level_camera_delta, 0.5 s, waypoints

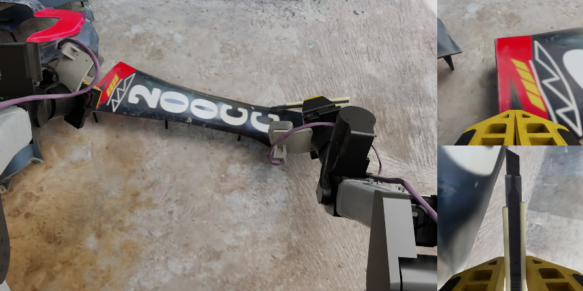R 240 774 446, -11 44 89, -29 -87 39, 15. L -177 774 462, 45 67 60, 83 -5 -56, 0. Camera 856, 7 91 42, 100 -8 0

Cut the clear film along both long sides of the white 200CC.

R516525485490501499485 L497526486488496503500
